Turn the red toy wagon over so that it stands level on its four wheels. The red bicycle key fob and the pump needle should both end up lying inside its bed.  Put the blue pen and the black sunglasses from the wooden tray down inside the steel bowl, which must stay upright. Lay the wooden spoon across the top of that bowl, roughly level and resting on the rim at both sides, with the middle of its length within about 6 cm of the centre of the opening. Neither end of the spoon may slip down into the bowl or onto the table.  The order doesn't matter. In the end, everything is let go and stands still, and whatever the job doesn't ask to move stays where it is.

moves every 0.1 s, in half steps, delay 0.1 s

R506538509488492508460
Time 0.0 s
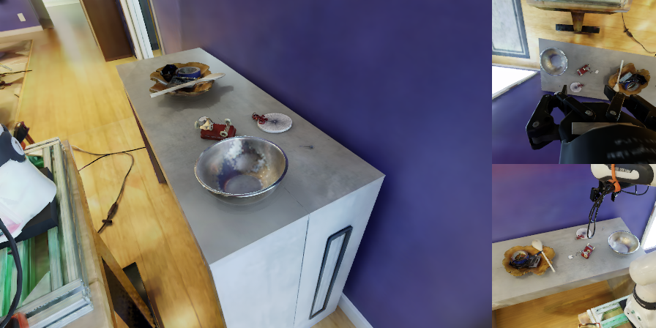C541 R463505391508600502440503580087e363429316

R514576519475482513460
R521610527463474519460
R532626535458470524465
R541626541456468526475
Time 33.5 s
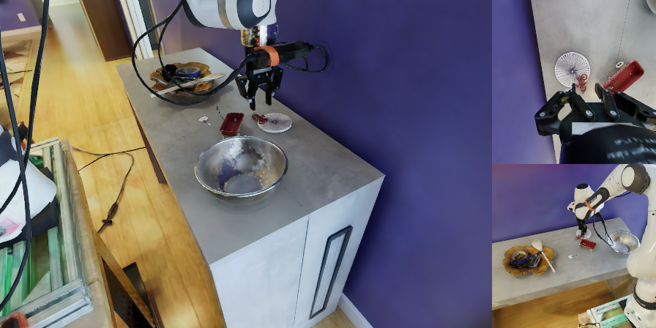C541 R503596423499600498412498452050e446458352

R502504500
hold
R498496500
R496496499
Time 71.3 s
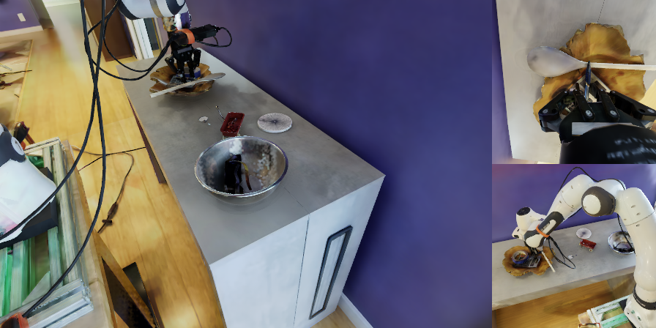C541 R438598485499600499427499431034e421465389

R499500494498500500466
R499500496498500500470
R499500496498500500480
R500500498498500500488
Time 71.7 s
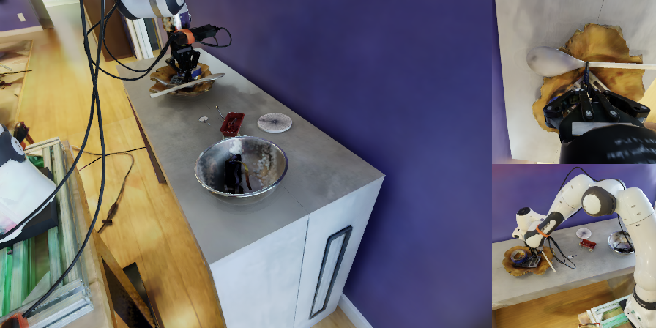C541 R438598484499600499428499431011e421465389

R500498498498500500488
R500498498498500500488
hold
hold
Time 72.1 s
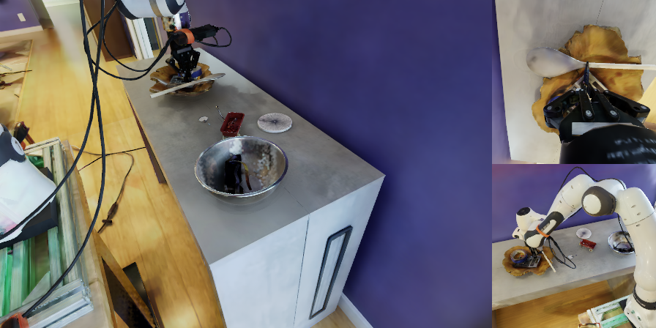C541 R438598484500600498428498431011e421465389

hold
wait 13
R502472502
R502444500
R509414475502502502490
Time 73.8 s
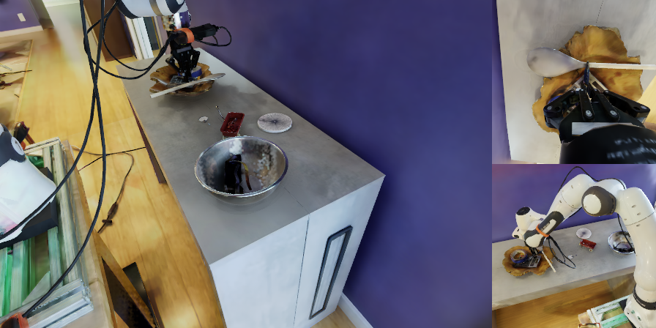C541 R438596484500600498427498431011e421464389

R512394449503506505490
R519406406504510509490
R528426367504514511490
R531458339503514513490
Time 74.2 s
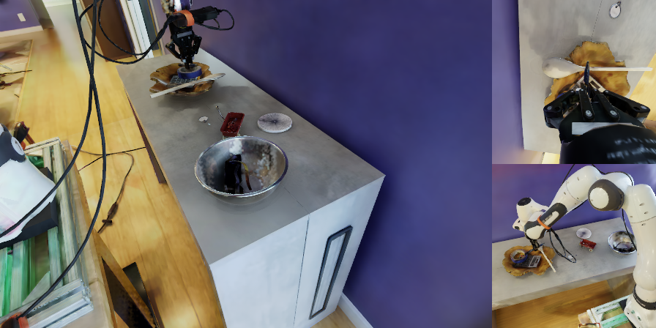C541 R444582478500600498424499436011e420454380

R531480331507514514490
R529492332510512512490
R528498336512512513490
R527496340512512511490
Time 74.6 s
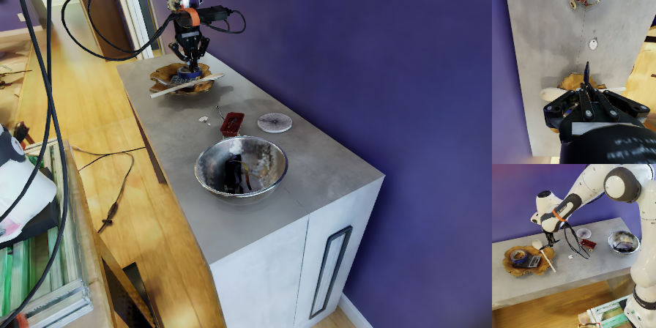C541 R452580454495600498418495443011e421444367

R528492344512514509490
R530490347513514507490
R532490347513514507490
R533490350513514505490
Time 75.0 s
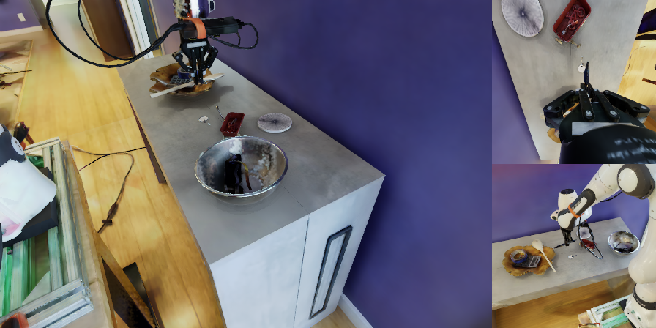C541 R459580432489599502413492451011e419438356

R537490350513514505490
R539492351512514502490
R541492351512512502490
R543492352510512502490
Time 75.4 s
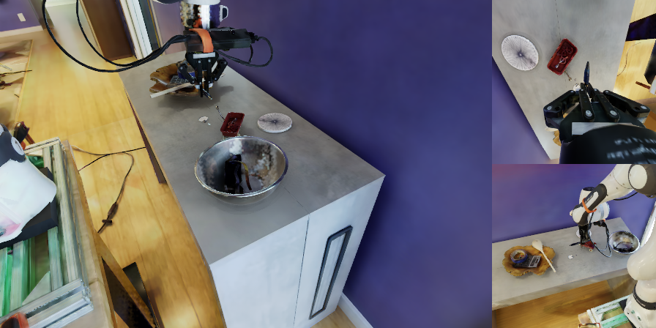C541 R465580413485599505410489458011e417434348

R542492354510514502490
R545494352510514502490
R545494350510514502490
R543494350509514504490
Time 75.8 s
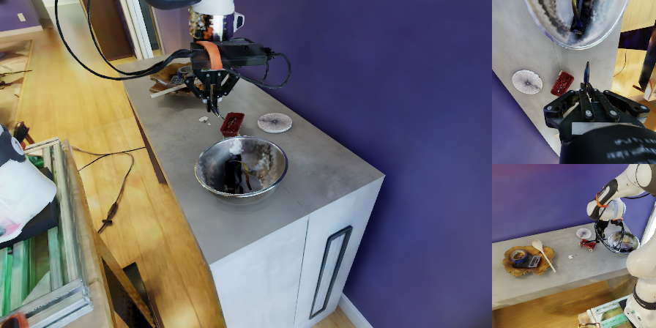C541 R472580391484598510407488466011e415431342

R541494349509514504490
R540494357507514504490
R538494365507512504490
R529500388507510504490
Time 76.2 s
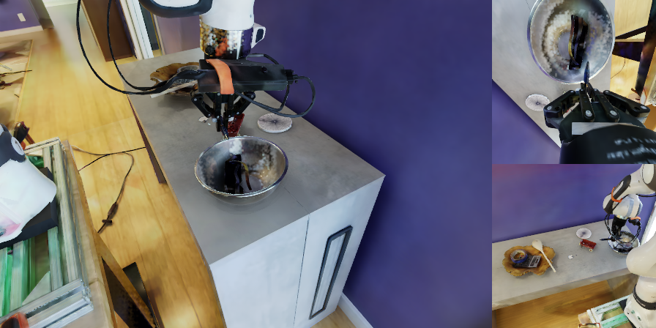C541 R481580366482597513404486475011e415431336

R527504408507508504490
R524522435507506504490
R521538455508504502490
R517562477508500502490
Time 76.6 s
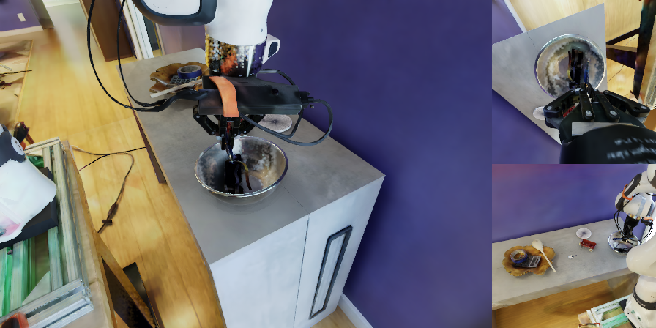C541 R483580353481597515403484480011e417431332

R515578489508498502490
R517584497506498499490
R518582500507498497490
R518562500507498495490
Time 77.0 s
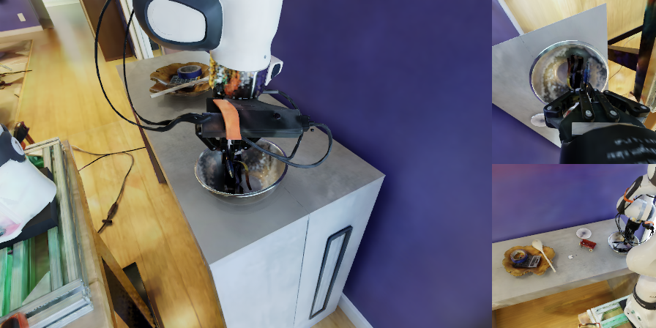C541 R483588352479596516404482480011e423434331

R519542498505498495490
R521524498505500495490
R519514498505500495490
R519510496505498495490
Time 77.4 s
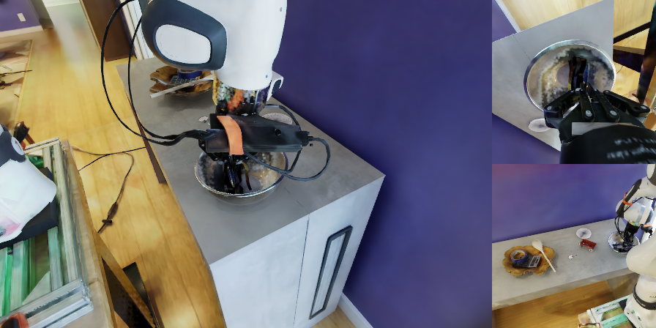C541 R483593352479596516404482480011e428437331

R515510497505498495490
R513510497505500495490
R508510500
R504506503
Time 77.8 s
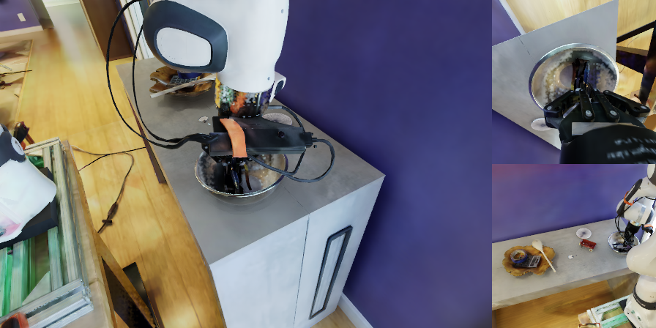C541 R485594351480596517403484480011e429437330

R501502504
R501500506
R499498504
hold
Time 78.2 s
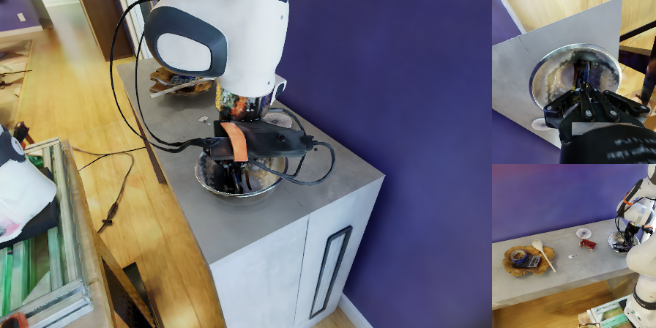C541 R485595352481596519403485479011e430438330

hold
hold
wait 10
R498498498500500500514
R498498498500500500514
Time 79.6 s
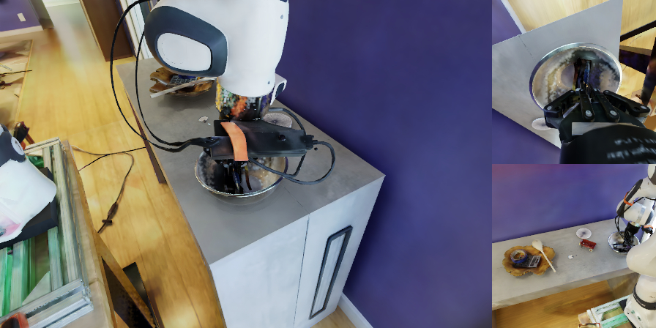C541 R485595352481596519403485479011e430438330

R498498498500500500514
R498498500500500500505
hold
hold
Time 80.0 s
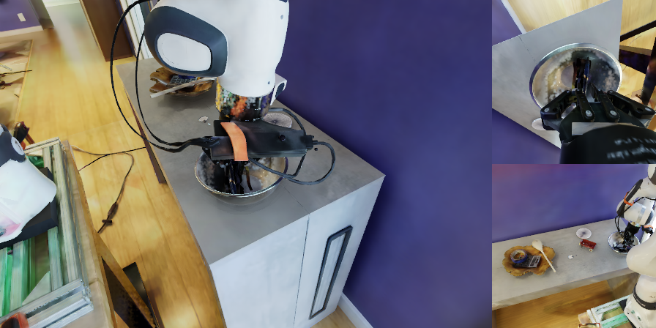C541 R485595352481596519403485480025e429438330

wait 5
R498460500
R498424500
R493408513498502502500
R487406526498506502500
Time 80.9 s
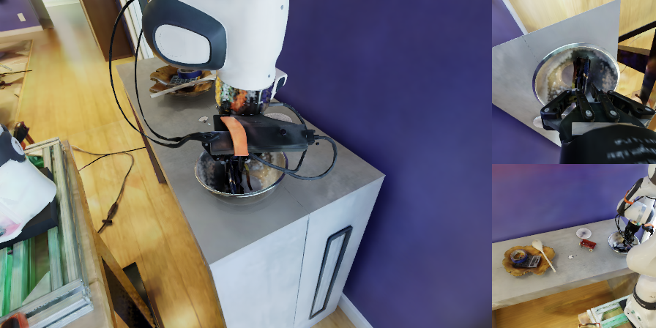C541 R486591352482597519403486479025e426436330

R471432561496516501500
R458460593493524503500
R446482624491530502514
R442494641489534502514
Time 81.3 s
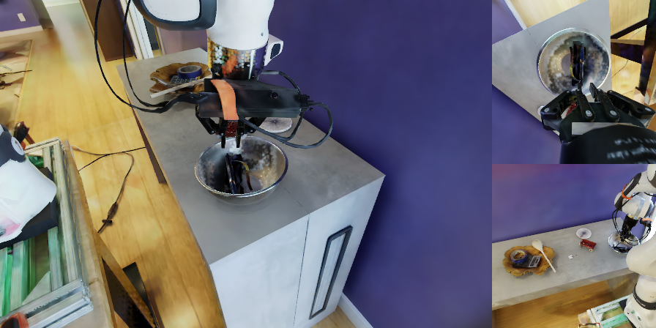C541 R484580360483597519402486485027e416431333

R447500646488538500511
R451502647488540498500
R454500644488540498500
R456500642489540496500
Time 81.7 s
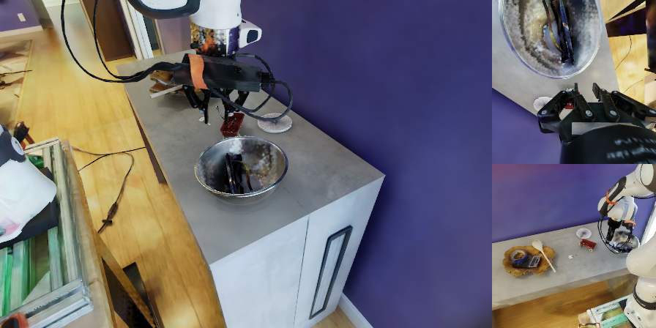C541 R475580382486598516401485503040e413430339

R459502641489538496500
R460504643489538496500
R463508650488540498500
R466510656490540498500
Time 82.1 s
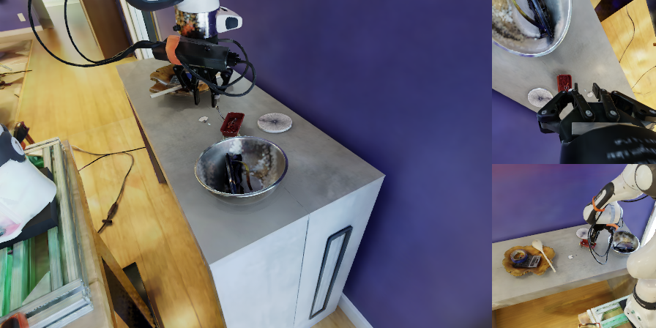C541 R466578405491599512403488523040e411431346

R469514661492540498500
R471520661492540500500
R473522660490540500500
R473524660490540500500
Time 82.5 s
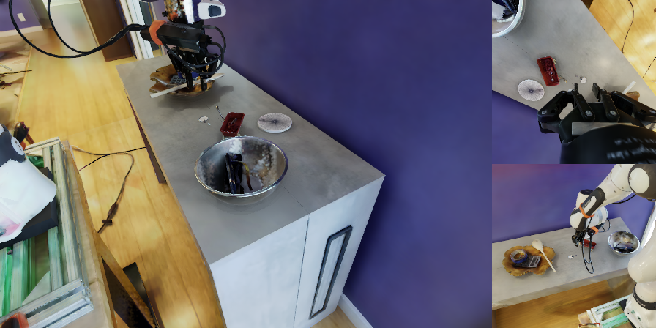C541 R459577424495599511408491539040e411432351

R471526659487540501500
R470526657485540501500
R473526650484538501500
R477528642484536501500
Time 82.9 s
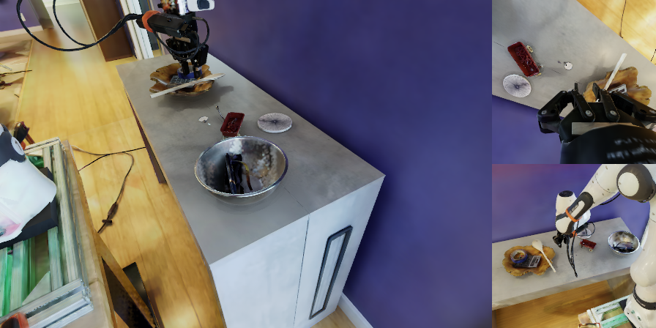C541 R452577446497600509417492555040e413437361

R485532622486530499500
R493534603486526499500
R499546586486522497500
R501556574486520497500
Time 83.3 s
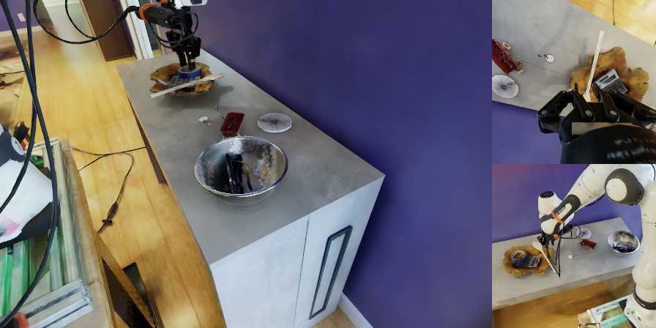C541 R446577463497600506425493566040e414443371

R501564564488518498500
R501570555488516498500
R506558540491512496500
R511546527491508496500
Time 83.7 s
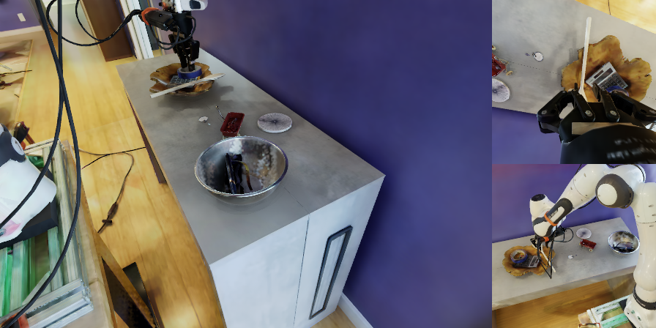C541 R444582471496600504430494572040e416448377

R513532515491506496500
R514524509491504496500
R513522507491504496500
R509522506493502496500
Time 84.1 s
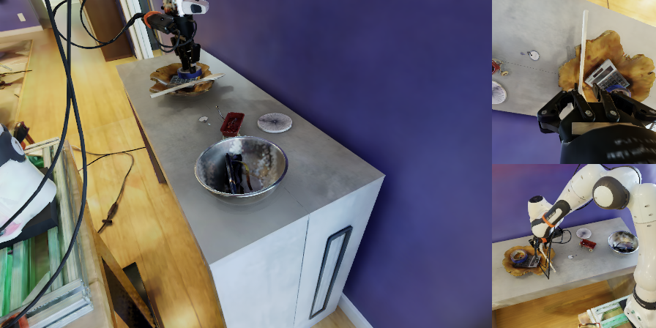C541 R445584473497600504432495573040e417451380

R507522507495502497500
R505518507
R503510505
hold
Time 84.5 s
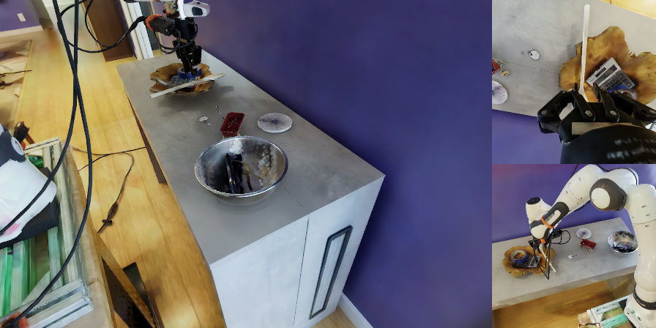C541 R446587474498600501432498574040e417453382

R502496500
R500494498
R499494496
R497496495
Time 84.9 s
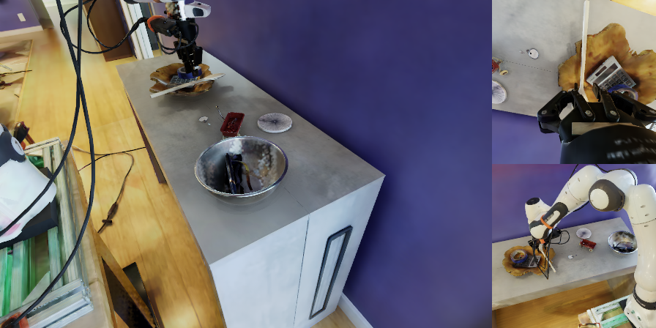C541 R446587475498600501432498574040e417454382

R497496495
R497496495
R497496495
R497496495
R497496493
R497496495
R497496493
R497496493
R497498495
R499498496
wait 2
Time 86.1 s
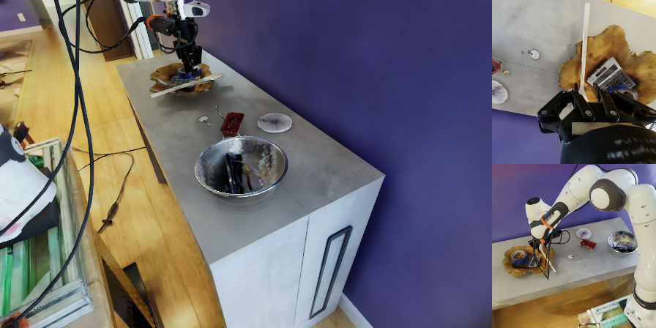C541 R446587474498600500432499574040e417453382

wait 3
R502518500500502500500
R502530498
R502534498500504500500
R504540503
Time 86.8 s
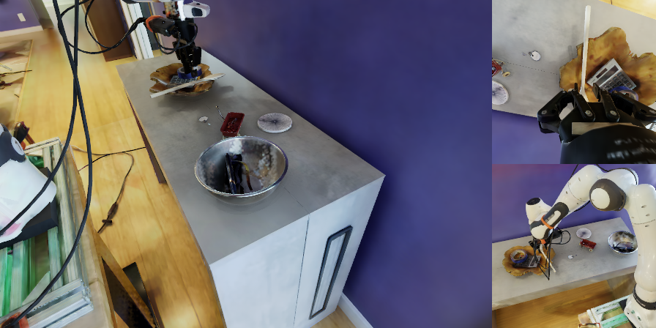C541 R445588472498600499432499574040e417453382

R504542509
R506542511
R505536513
R507534514
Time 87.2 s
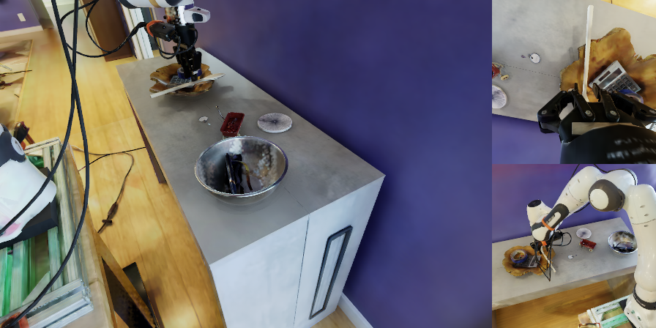C541 R445591471497600499433499574040e418454383

R507534516
R507534516
R507536518
R507532518
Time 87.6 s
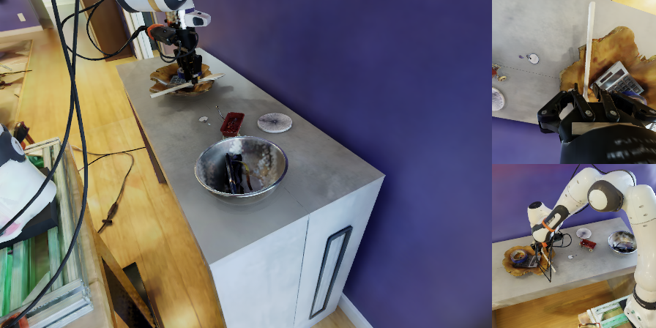C541 R445594471497600499433499574040e418456383

R507526518
R509522518
R509518518
R508518520
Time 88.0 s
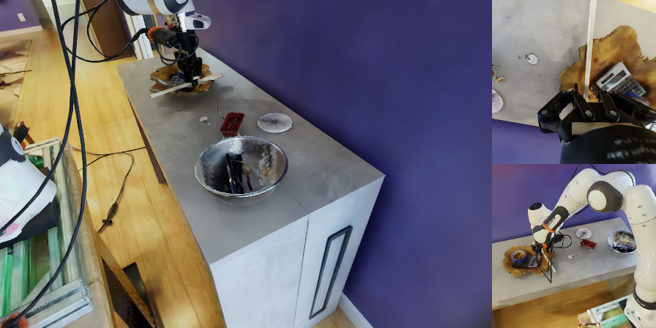C541 R445595471497600499433499574040e419456384

R508518520
R507516518
R505514515
R504508511
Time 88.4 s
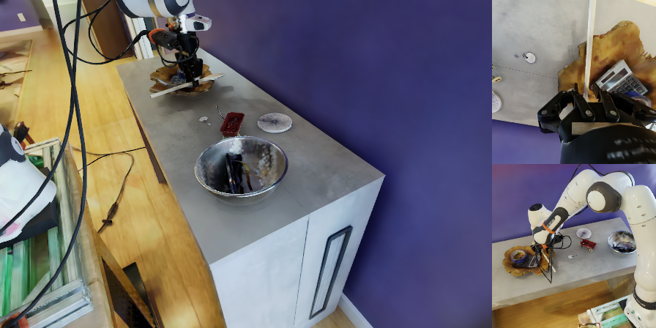C541 R446596472498600500434499575040e419457385

R502502509
R501498504
R502496500
R501496496
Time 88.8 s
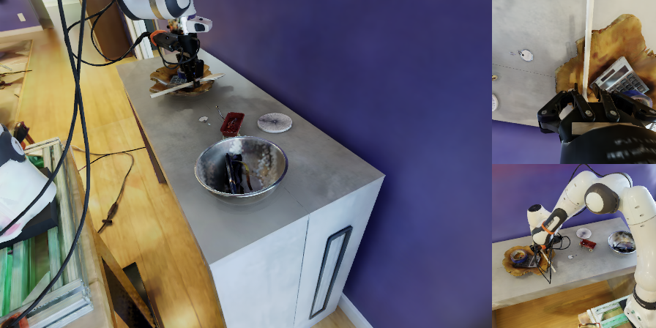C541 R446597474498600501434498575040e419459386

R499498494
R499498494
R497498495
R497498495
R497498495
R497498495
R497498495
R497498495
R497498495
R497498495
R497498495
R499498496
R499496496
R499496496500500500460
R499496496500500500460
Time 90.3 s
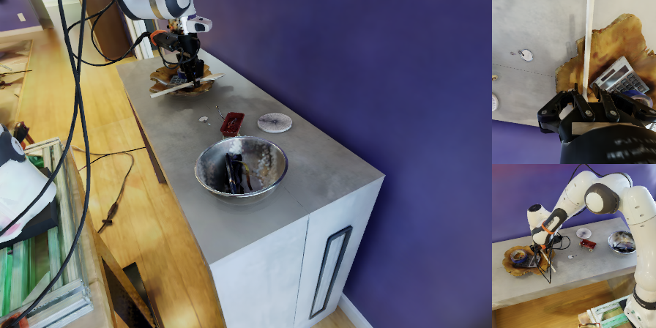C541 R446597474498600501434499575038e419459386

R498496498500500500464
R500496498500500500475
R500496498500500500485
R500496498500500500491
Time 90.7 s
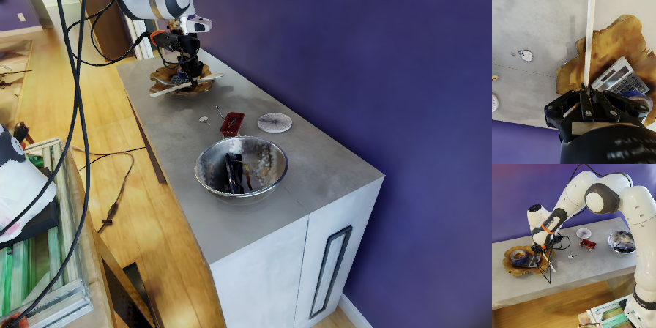C541 R446597473498600500434499575009e419459386

R500498498500500500491
R500498500500500500491
hold
hold
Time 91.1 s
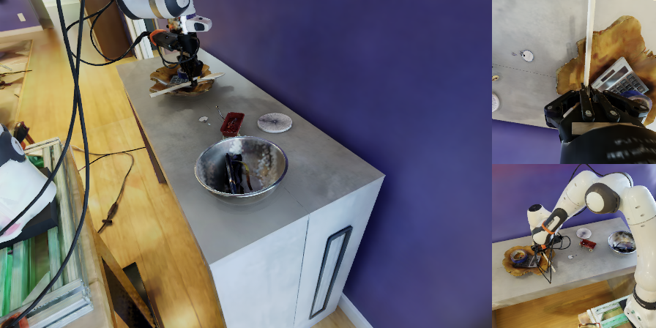C541 R446597473498600500434499575009e419458385

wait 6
R503468495
R507438487
R520410451
R530396416
R542418376
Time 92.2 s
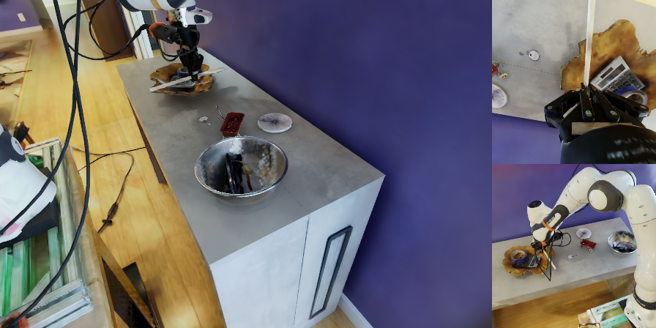C541 R448590471499600500434500575009e418454382

R547444350502496500491
R546472338
R543488341505496503491
R544496348510496502491
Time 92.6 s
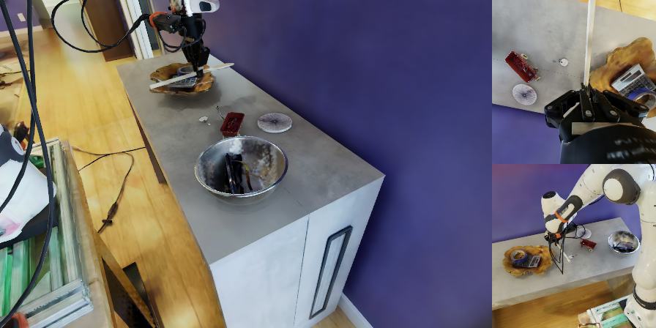C541 R457582450500600497434502576009e417443369

R545496352510496502491
R548492355510496500491
R552490356511496498491
R556488358511496496491
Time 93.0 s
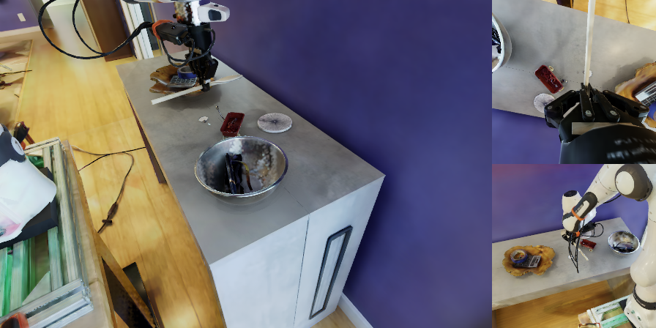C541 R466582424499600498434501575009e416437358

R558488359511496496491
R558488359511496496491
R560488359509496496491
R562488360509496496491
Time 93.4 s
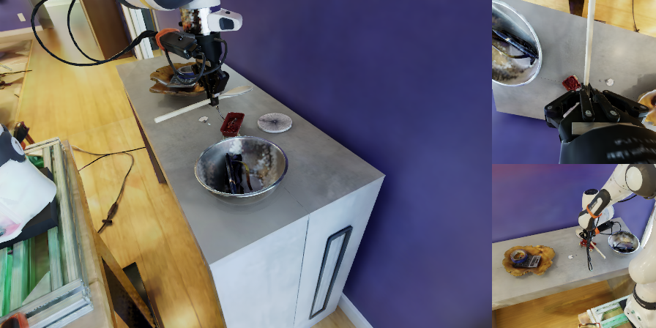C541 R473582404499600499434500575009e415433350

R564490360509496494491
R565490362509496494491
R568490361509496494491
R566490369509498494491
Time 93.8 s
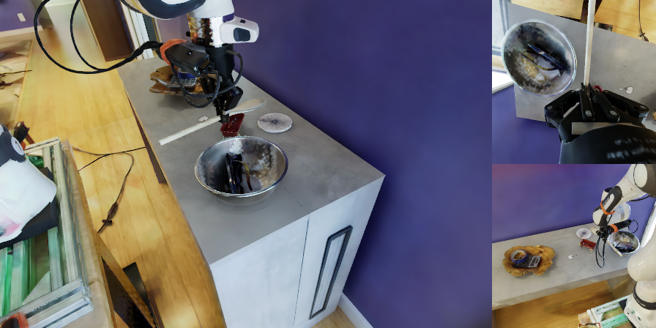C541 R482582378499600500434499575009e414431342

R567490375508498491491
R558498398508496491491
R552504417506496491491
R540520445506496493491
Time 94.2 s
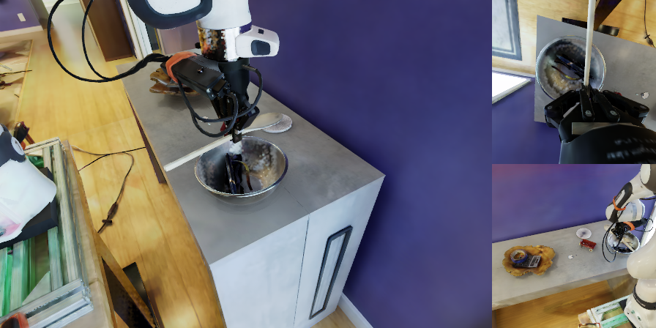C541 R488582361499600502434498575009e415431338

R534536464506496493491
R528550483506496493491
R526558493505498495491
R525548499505498495491
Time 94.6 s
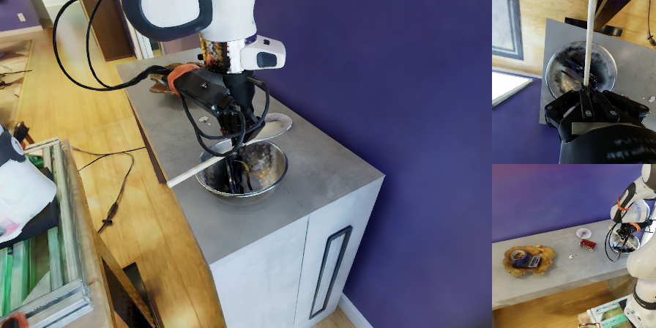C541 R490586355500600502433498574009e418432337

R527534499503498495491
R531518500503498495491
R533510501504498493491
R535506501504498493491
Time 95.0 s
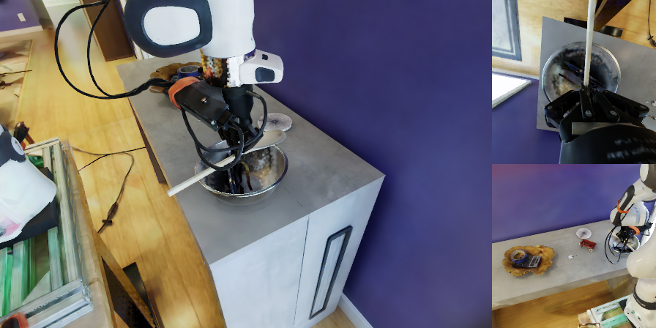C541 R489589355499600502433498574009e422434337

R535506501504498493491
R529506500
R519508498
R511506498
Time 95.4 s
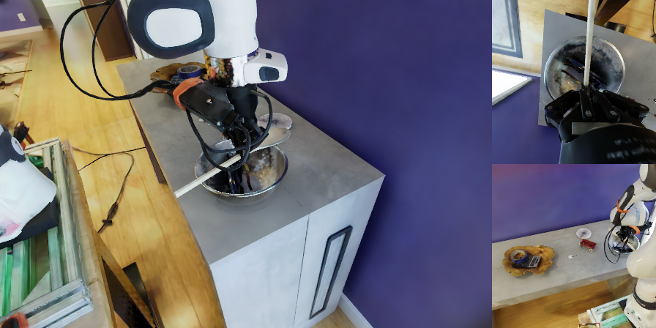C541 R493589355502600504432499574009e423435337

R504504499
hold
hold
R498496502
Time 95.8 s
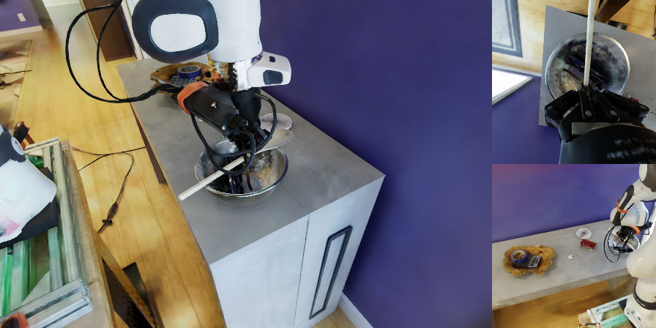C541 R493590355502600504432499574009e424435338

R498496502
R498496502
R498496502
R498496502
R498496502
R498496502
R498496502
R498496502
R498496502
R498496502
R498496502
R496498501
R496498501
R494500501
R494500499
R494500499500500502521
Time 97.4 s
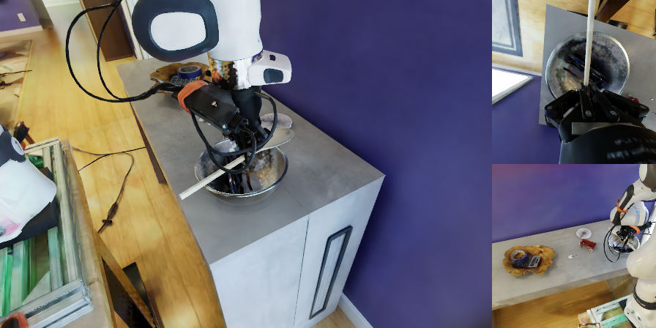C541 R494590355503600504432499573009e424435338

R494500499500500502521
R496500499500500502520
R496500499500500502510
hold
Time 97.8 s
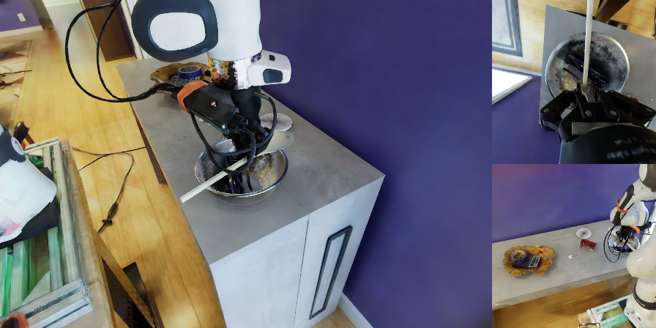C541 R494590355503600504432499573029e424435338

hold
hold
hold
hold
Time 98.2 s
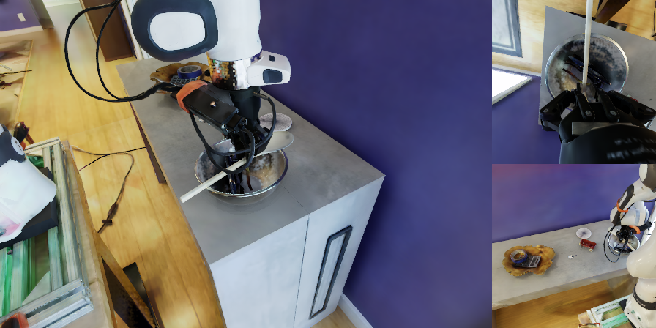C541 R493590355502600504432498573029e424435338

hold
hold
R502466500
R502430500
R502406500
